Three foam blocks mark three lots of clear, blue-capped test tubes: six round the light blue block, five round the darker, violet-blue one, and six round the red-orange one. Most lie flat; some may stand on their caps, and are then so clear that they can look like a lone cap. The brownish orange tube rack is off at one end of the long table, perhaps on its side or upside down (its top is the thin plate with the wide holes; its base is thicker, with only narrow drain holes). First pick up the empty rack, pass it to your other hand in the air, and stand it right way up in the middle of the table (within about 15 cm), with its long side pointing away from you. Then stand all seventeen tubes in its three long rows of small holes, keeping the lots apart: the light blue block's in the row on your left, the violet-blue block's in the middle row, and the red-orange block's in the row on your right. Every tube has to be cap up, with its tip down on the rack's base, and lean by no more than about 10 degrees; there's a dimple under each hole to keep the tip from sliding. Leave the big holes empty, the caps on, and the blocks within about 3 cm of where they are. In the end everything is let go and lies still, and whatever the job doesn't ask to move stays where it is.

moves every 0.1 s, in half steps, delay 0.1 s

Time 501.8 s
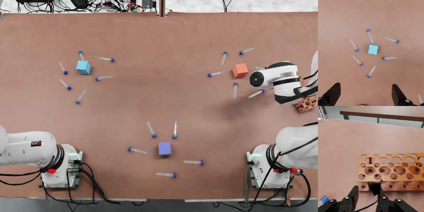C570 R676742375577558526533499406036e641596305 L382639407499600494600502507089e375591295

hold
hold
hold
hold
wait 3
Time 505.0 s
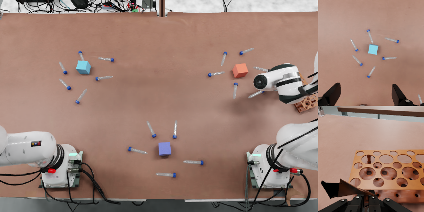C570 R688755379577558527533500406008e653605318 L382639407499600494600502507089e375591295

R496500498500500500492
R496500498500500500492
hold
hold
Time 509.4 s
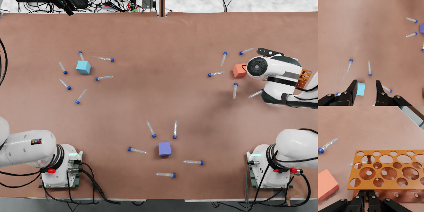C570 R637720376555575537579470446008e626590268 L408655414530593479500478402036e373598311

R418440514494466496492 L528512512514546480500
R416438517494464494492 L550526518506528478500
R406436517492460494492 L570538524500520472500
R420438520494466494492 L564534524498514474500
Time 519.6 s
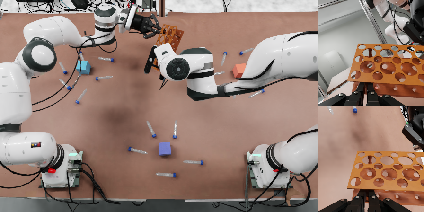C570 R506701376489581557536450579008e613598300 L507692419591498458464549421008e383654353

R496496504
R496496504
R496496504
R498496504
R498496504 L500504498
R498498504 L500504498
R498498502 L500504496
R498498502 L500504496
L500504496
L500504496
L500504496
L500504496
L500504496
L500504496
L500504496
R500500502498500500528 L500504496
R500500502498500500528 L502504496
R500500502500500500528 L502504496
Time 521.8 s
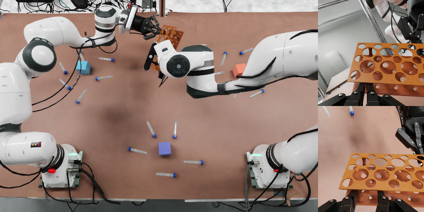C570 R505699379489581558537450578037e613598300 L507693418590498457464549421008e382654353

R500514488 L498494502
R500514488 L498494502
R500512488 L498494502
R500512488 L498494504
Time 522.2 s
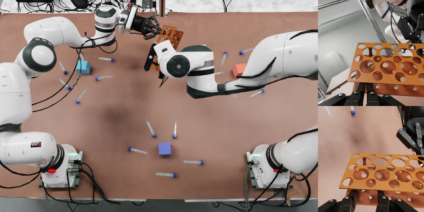C570 R505700378489581558536449578037e613598300 L507693418590498457464549421008e382654353

R500512490 L498494504
R506496480 L498494504
R512480472 L496494504
R518454460 L496496504
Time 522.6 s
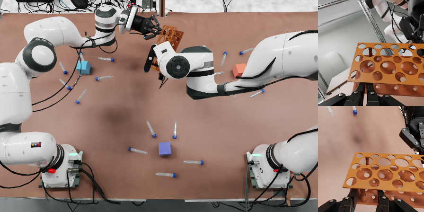C570 R505700376488582556535450579037e613598300 L508692418590498457464550421008e383654353

R526430454 L498498504
R536418456506502500500
R534440446504512504506 L492520488496496510492
R532470436500520508506 L488538474492490520492
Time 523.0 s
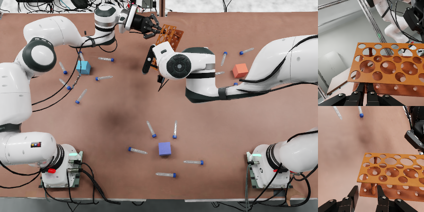C570 R504694369486584553536454581037e615596295 L507692418590498457464550422008e382653352

R528504424496528510505 L482554462488486526492
R524524418492536512500 L474560452488484530492
R522526428492536512500 L470552452488486526492
R520528428492538512500 L468554448486484524492
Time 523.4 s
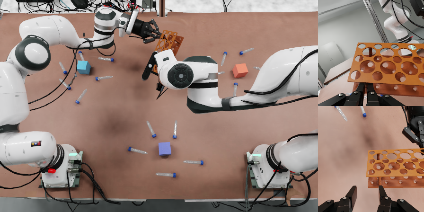C570 R504695357487585550545460580042e616594288 L507699415592507461462544419008e379647351

R520528430492540514500 L468560448486482524492
R520524438494536512500 L472558452488482522492
R522528436496538512500 L470562450488482522492
R524534434496540512500 L470564448488480522492e468446476
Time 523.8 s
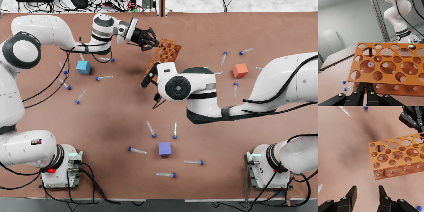C570 R503701346489588546559469574042e615593287 L503707409593515466462536415008e375640349

R524530442496538510500 L472558454490482520492e472454478
R524536440496540510500 L472558454490480520492
R524542440496542510500 L474558454490480518492
R522540450498540508500 L480548458492480516492
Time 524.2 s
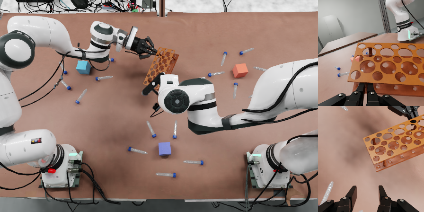C570 R505707336491589544572475565042e615593286 L500718403593524471465528411008e373635347

R522550448498540508500 L480550458492480518492
R522558448498542508500 L480552458492480518492
R518552460500536508500 L482544464494482516492
R520560460502538508500 L482546466492480518492
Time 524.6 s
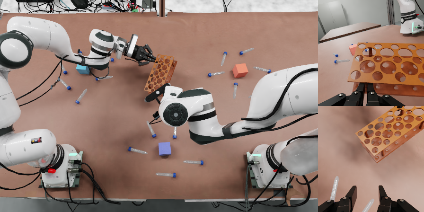C570 R508715326496591542584480551042e613594286 L498727399592532477470520407008e373632345

R522564462504542510500 L482550468492478518492e490482490
R520554470504536508500 L484540472494482516492e488486492
R522560468506538510500 L486540470492480516492
R526564470508542510500 L486540474490478516492
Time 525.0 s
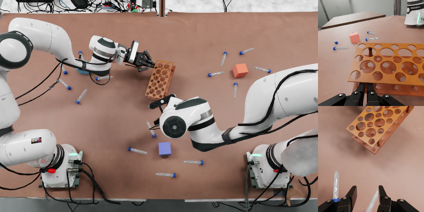C570 R510723318499591541592484536042e610595288 L496735395590540484476515404008e373631345

R522554482508536508500 L488532480492480514492
R526562480510536510500 L490534480490478516492
R526564484512538512500e466518510 L492534482490476516492
R524554492512534510500e470514504 L494528484492480514492
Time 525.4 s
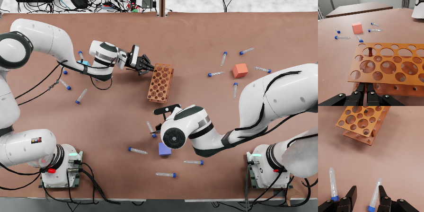C570 R514732312503591542597488519042e607598291 L495741394588546491484510402008e373631345

R524552492512532510500 L498526482492482514492
R520544496514530512500 L498522484492482514492
R520540500514528512500 L498520486492482514492
R520536502512524510500 L498518484492484512492e502502502
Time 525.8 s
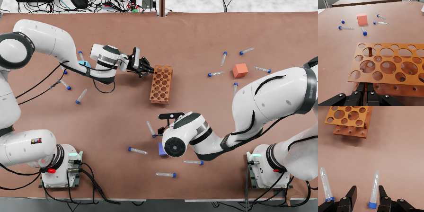C570 R517740309506590543600492504042e602600292 L494745393585552497492507401008e375630344

R514524506510518508500 L500512484494488508492e498504502
R512520510512516506500 L498510486492488506492
R510516512512514508500 L498512488492488506492
R510518510512514508500 L498514488492486506492
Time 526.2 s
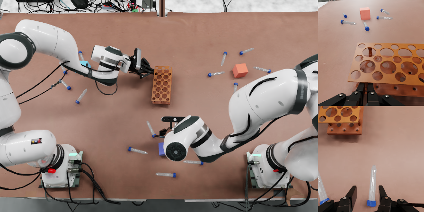C570 R519744307507589544600494496042e600601293 L494747393583556500496506400008e376630344

R510518508512514508500 L500514486492486508492
R510520508512514506500 L504514484492486508492
R510520510512512506500 L504516484492486508492
R508514512510510506500 L504514484492490504492
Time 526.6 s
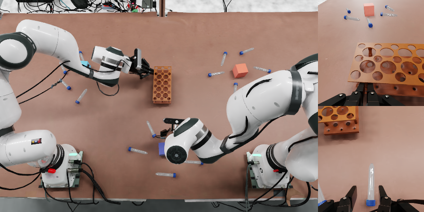C570 R520746306507589546599497491042e599602294 L493748393581559503501504400008e376630344

R504510514510508506500 L504512486494492502492
R504504516508506504500 L502510488494494500492
R502500516508504504500 L502508490494494500492
R502500516508504504500 L504506490496496500492
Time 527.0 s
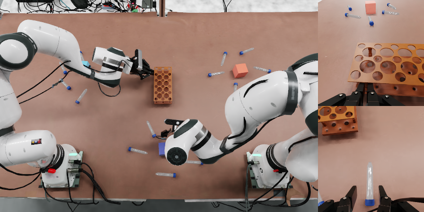C570 R520748306508588546599497488042e598603294 L494748393580560504503503400008e377630344

R502500516508504504500 L502506490496496500492
R502500512508504504500 L502506492
R502500506506502502500 L502504494
L500502496
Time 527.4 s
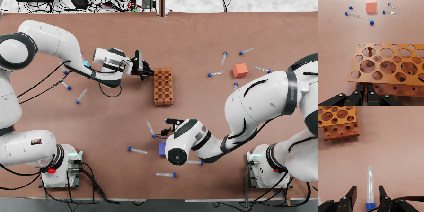C570 R520748308507587548599499487042e597603294 L494749392580560504504501400008e377631345

hold
hold
L498498502
hold
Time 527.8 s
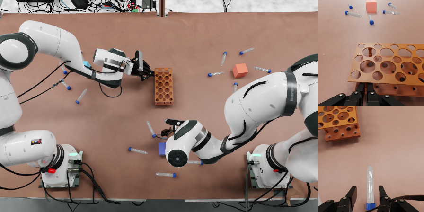C570 R521748308507587549599500487042e597603293 L494749392580560504505501400008e377631345

hold
hold
hold
hold
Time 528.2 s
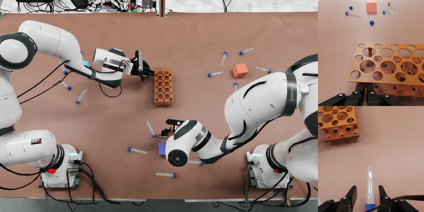C570 R521748308507587550599500486042e597603294 L494749392580560505505502400008e377631345

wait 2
R502526500 L500506500500500504492
R506552500500498500500 L500512500498500506492
R506562498 L500514500498500508492
R506566494 L500518500498500508492
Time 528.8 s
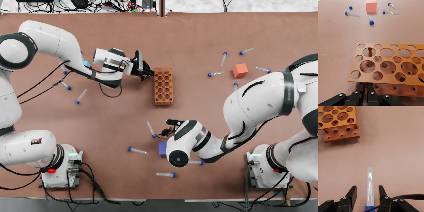C570 R521750309506586551599500488042e596604294 L494749392580560505504502400008e377631345

R500546492 L498520500498500508492
R490526494 L498518502498500506492
R482508496 L498518504
R480502496 L500516504
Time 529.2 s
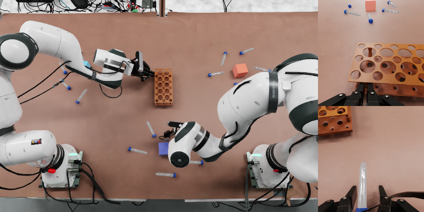C570 R524757308508586550599498487042e592608297 L494751391579561504504502400008e377632345

R482504496 L500516506
R484508496 L500516506
R484510498 L500516508
R486514496 L500516508
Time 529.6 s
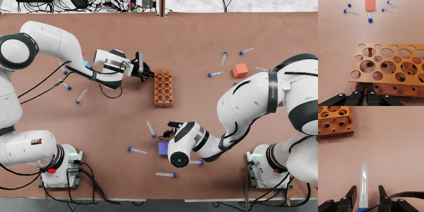C570 R524757308508586551599499488042e592608298 L494751391579561504504501400008e377632345

R484512496 L500516510
R484510496 L502514510
R484508496 L502514510
R484506496 L502512510
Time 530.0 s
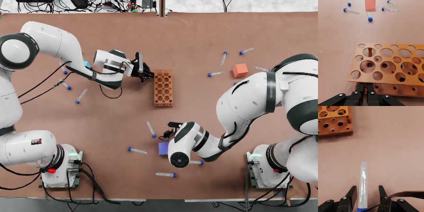C570 R524758308508586551599499488042e591608298 L494752390579561504504501400008e377632346

R484504496 L502512510
R486504496 L502510510
R490504498498500502460 L504508506500500504528
R496502498498500500460 L500506504500500502528
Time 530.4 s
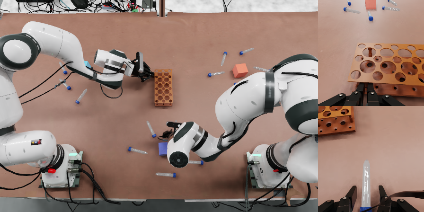C570 R522759308507586550599499487041e591609298 L494753391579562504504501400008e378633346

R498502500498500500460 L498506502500500502528
R500500500500500500476 L496504500500500502518
R502498500500500500487e500496490 L496502500500500500506
R502498500500500500487
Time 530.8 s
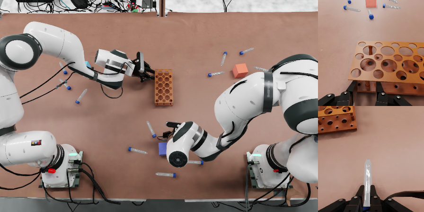C570 R521759308507587549599500487013e590609298 L494754392578563504504502400036e380633346

R502498500500500500487
hold
hold
hold
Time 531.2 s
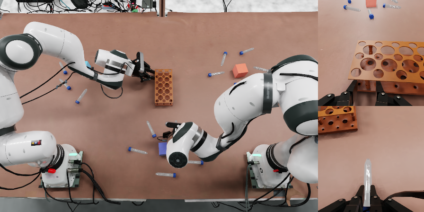C570 R521759308506586550599500488013e590609298 L494754392578563504504501400036e379633346

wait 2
L488494498
L478490496
L468482496
L464476490
L464472486
L466468482
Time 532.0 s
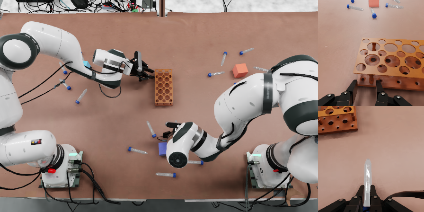C570 R521759308506586550599500488013e590609298 L491754393578563505506501400036e377633346

L470468480
L474466480
L476468480502506500500
L476468480
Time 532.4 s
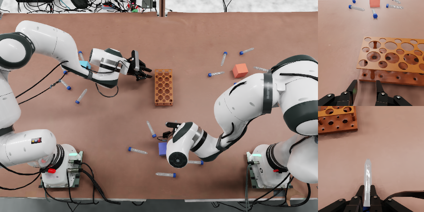C570 R521759308506586550599500488013e590609298 L487752394578563506507501400036e374631345

L476470480
L482472480
L486476480
L490478480
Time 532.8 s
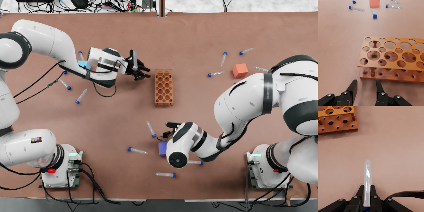C570 R521759308506586550599500488013e590609298 L485751394578563506506502400036e373629344

L492480480
L492480482
L492480482
L492482486
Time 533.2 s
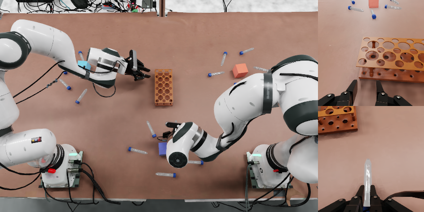C570 R521759308506586550599500488013e590609298 L485750393578563505506501400036e373628343

L492486490
L496492494
hold
hold
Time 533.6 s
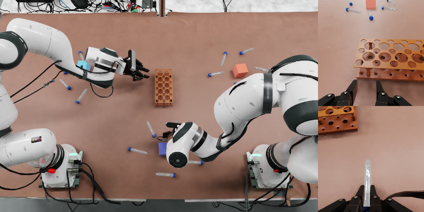C570 R521759308506586550599500488013e590609298 L484748391578563504504502400036e373625341

L504502504
L504502504
L504504504
R504498500 L504504504
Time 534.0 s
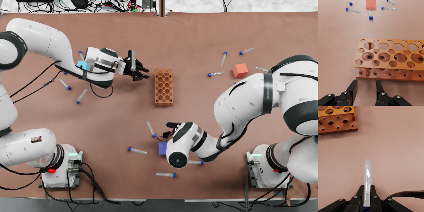C570 R521759308506586550599500488013e590609297 L484747391578563504504502400036e373624341

R504498500 L504504504
R504498500 L504504504
R504498500 L504504504
R504498500 L504504504
R504480500 L488500502494498504506
R504462500 L474496498490498508506
R504448504500488490490 L458492494486496512506
R504434510502474478490 L442488488486498518500
R504420526504462470490 L430484480486498522500
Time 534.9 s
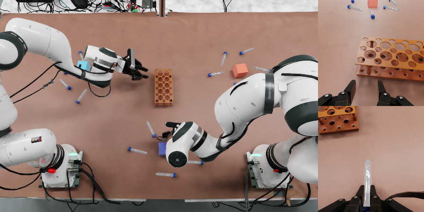C570 R521758307506587549599498490013e591608297 L482748391577564502506496400042e373623340

R504412540504458464490 L420480472484496526500
R506412552504456462490 L416480471484494528500
R508416560504456460490 L414480469484494528500
R508424564504456458490 L412482469484494528500
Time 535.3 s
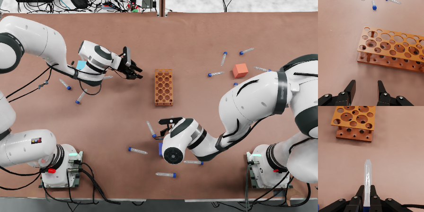C570 R518749313509585552598483511013e594605295 L473747390571571498510487401042e376615334

R510428564504458458490 L412484471484494528500
R508434562502458458490 L414486471484492528500
R506436562500458456490 L416486471484490528500
R506436562500460456490 L418486470484490528500
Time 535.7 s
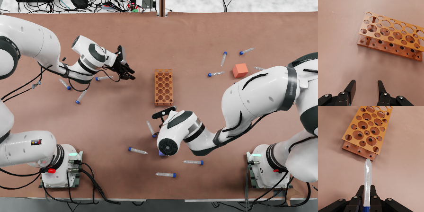C570 R517741323512582556589466531013e597604295 L462746387562578494516479404042e378608326

R506436562498460456490 L418486470486490526500
R504440562498460456490 L418488472486488526500
R504442562496460454490 L418488472488488526500
R504446562496462454490 L418488472488486526500
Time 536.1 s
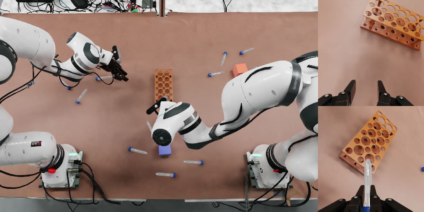C570 R516734334516579559572449548013e598604297 L451746384553584490525473407042e380604321

R502448562494462454490 L420488472488486526500
R500454562494462454490 L422488472490486526500
R498460564492462452490 L422488472490486526500
R496466566492464452490 L424488472490486526500
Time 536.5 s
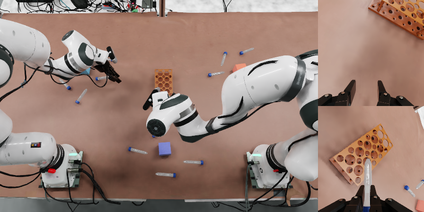C570 R515727344520576563549437561013e598604298 L440746381543589487536470412042e380601316

R494470568492464452490 L424488472492484524500
R492472572492464452490 L424488472492484524500
R490472574492462452490 L424488472492484524500
R490472576490464452490 L424488472492484524500
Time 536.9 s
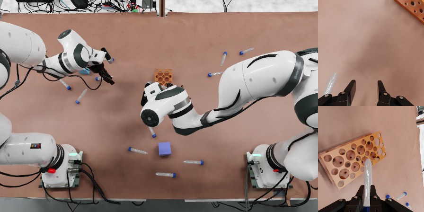C570 R514722354524573565522431569013e597606301 L430747379534593485547470417042e380599313

R490472576490464450490 L426486472494484524500
R490472578490464450490 L428488472494484524500
R488474578490464450490 L428488470496482524500
R488476576488466450490 L430488470496482524500
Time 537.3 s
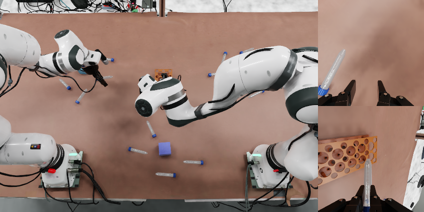C570 R512717365528569567494432573013e595609304 L419747376525596483558472423042e380597310

R488476576488466450490 L430488470496482524500
R488478578488468450490 L430488472496482524500
R488478578488468450490 L432488472498482524500
R488480576486470450490 L432488472498482524500
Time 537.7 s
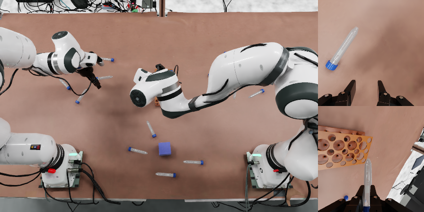C570 R510714376531565569466440572013e592613308 L409748372515597482568477431042e379596307

R488482574486470448490 L434488472498482522500
R488486568486470448490 L434488470500482522500
R488490564486470448490 L434490472500482522500
R488496554486470448490 L436490470500482522500
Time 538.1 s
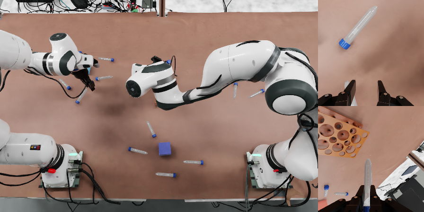C570 R509712388534562571442454568013e589619312 L400749369506598481578484439042e378595305

R490500546486474450490 L442490472502482522500
R494500532488482460490 L456488478502486516500
R496502524488484464490 L464488480502490514500
R496502520490484466490 L468486484502492512500
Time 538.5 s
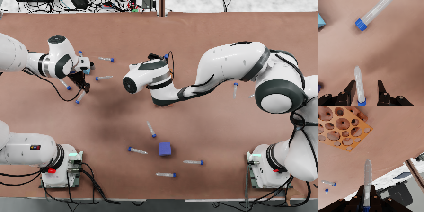C570 R507713394537558572426472561013e585624314 L391750366498598480584491447042e377594304

R498500518490484466490 L470488486502492512500
R502498512492488472490 L478486488504496508500
R502498508492490474490 L480486488504496508500
R504496506492490474490 L480486488504496508500
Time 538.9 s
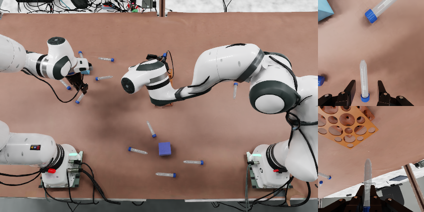C570 R506714396539556573419483556013e583627315 L388750365495598480587495451042e377594303

R504496506492490472490 L480486488504496508500
R504498506492488470490 L478486490504496508500
R504498504492490474490 L482486492504498508500
R504496504494494480490 L486486494504500506500
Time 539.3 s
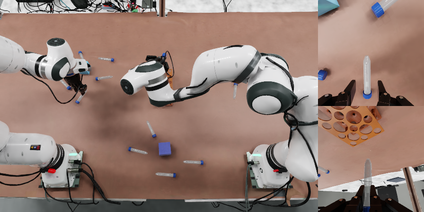C570 R506715397540555574414493551013e582629315 L385751363492598480589498454042e377594303

R506494504496498486490 L492486496
R506490504496500490490 L496484496
R506490504496500490490 L496484496
R506490502496500492490 L496484496
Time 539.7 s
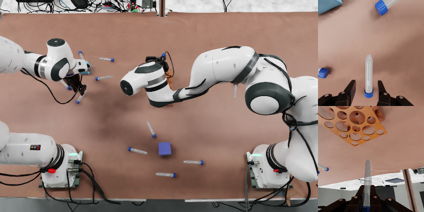C570 R506716397541554574413497550013e581630315 L384751363491598480589499455042e377594303

R504492500498500494490 L496486496
L498490498
L498494498
R500502496
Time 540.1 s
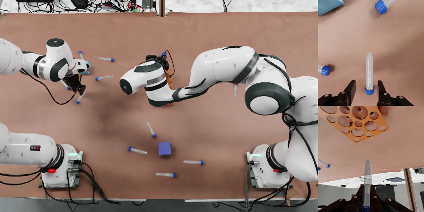C570 R507714398542553574413500549013e581630315 L384749363490598482589500454042e377593300

hold
L500504502
L500504502
L502504502
